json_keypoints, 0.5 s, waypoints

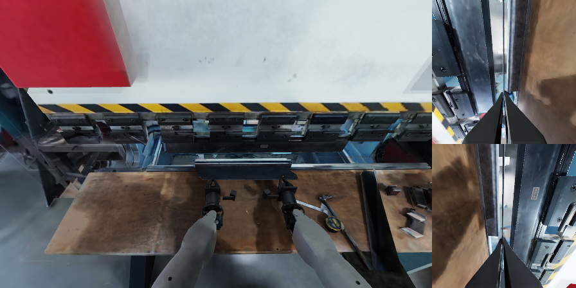R 697 -250 71, 100 -1 -8, 8 0 100, 3. L 692 76 71, 100 1 -9, -9 0 -100, 3. Base. Camera 156 59 831, 72 0 -70, 0 -100 0
{"right": {"points": [577.8, -249.2, 80.7, 696.5, -250.1, 59.5, 698.4, -250.1, 82.1]}, "left": {"points": [572.3, 75.7, 81.9, 690.8, 76.5, 59.8, 692.8, 76.5, 82.3]}, "base": [0.0, 0.0, 0.000]}

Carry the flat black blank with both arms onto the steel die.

{"right": {"points": [613.0, -250.4, 79.8, 731.8, -251.2, 60.3, 733.4, -251.2, 80.2]}, "left": {"points": [607.1, 74.3, 81.4, 725.8, 75.4, 61.0, 727.5, 75.3, 80.9]}, "base": [-0.1, -0.1, 0.000]}
